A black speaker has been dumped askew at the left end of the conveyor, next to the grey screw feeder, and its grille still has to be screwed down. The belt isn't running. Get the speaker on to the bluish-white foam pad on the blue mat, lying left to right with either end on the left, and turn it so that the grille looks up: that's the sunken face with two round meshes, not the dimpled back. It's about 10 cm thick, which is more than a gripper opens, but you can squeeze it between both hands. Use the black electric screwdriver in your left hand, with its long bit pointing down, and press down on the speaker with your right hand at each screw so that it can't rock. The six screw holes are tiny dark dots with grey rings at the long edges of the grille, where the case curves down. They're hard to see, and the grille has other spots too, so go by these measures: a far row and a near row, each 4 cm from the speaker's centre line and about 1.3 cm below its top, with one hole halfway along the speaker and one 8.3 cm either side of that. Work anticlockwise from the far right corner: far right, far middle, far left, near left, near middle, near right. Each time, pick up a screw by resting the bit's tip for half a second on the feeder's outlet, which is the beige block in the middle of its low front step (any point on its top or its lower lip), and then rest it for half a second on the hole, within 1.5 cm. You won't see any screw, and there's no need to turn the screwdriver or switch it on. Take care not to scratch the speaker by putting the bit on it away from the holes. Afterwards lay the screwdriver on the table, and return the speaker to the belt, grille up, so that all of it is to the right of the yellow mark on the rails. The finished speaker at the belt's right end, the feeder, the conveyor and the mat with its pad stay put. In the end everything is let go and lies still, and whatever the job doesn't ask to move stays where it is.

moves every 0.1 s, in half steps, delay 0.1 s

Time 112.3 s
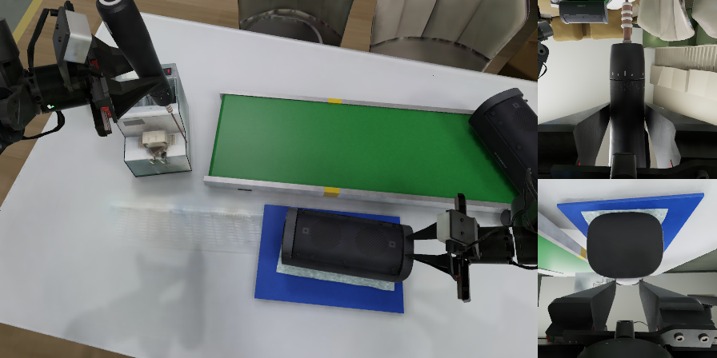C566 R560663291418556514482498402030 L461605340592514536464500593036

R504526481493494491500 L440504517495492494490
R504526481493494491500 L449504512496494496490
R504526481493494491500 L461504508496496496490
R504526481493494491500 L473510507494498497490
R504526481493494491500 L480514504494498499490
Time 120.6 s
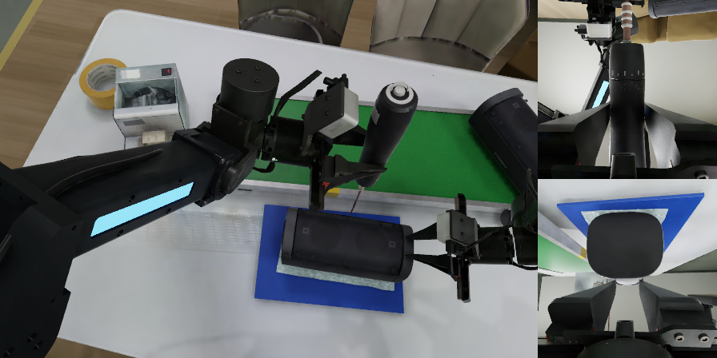C566 R560663291418556514482498402030 L538610307598515490510503599036

R504526481493494489500 L503496508504496500490
R504526481493494489500 L501496510504496500490
R504526481493494489500 L501496510504496500490
R504526481493494491500 L503494508504496500490
R504526481493494491500 L503492510506496499490
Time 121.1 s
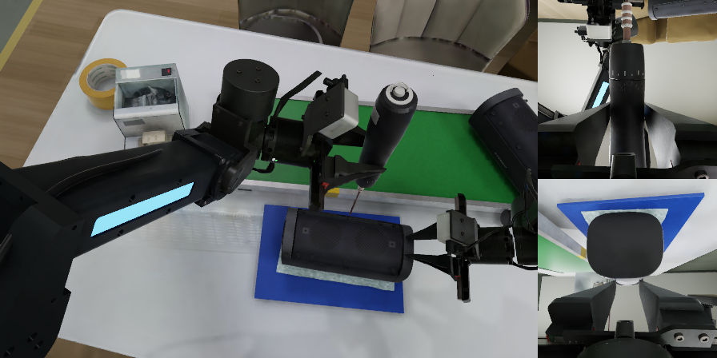C566 R560663291418556514482499402030 L538610307598516490509504599036

R504526481491494491500 L503492510506496497490
R504526481491494491500 L503492510506496497490
R504526481491494489500 L501492510504496498490
R504526481493494489500 L501492508504496500490
R504526481493494489500 L501492508504496500490
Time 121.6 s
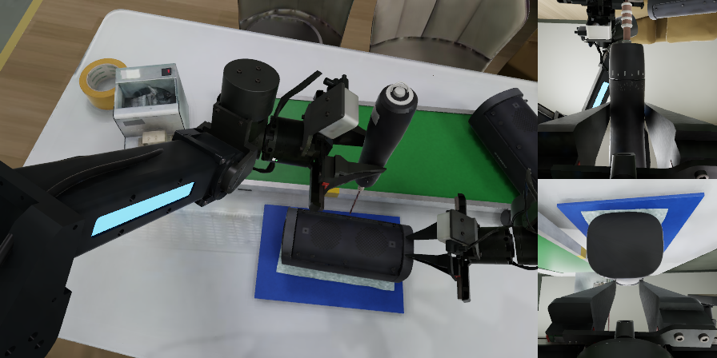C566 R560663291418555514482498402030 L538610307598516490510503599036

R504526481493494489500 L501492508504496498490
R504526481493494489500 L501490510506496497490
R504526481493494491500 L503490510506496497490
R504526481493492491500 L501492508504496498490
R504526481491494491500 L501492508504496498490
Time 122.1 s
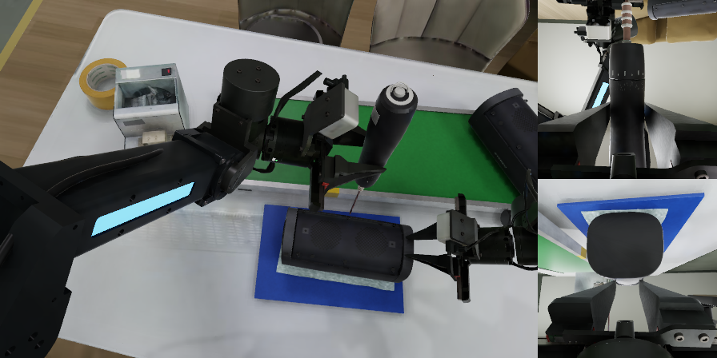C566 R560663291418556514482499402030 L538610307598516490510503599036

R504526481491494489500 L501492508504496500490
R504526481491494489500 L501494508504496500490
R504526481493494489500 L501494508
R504526481493494489500 L503490510504496498490
R504526481493494489500 L503490510504496498490
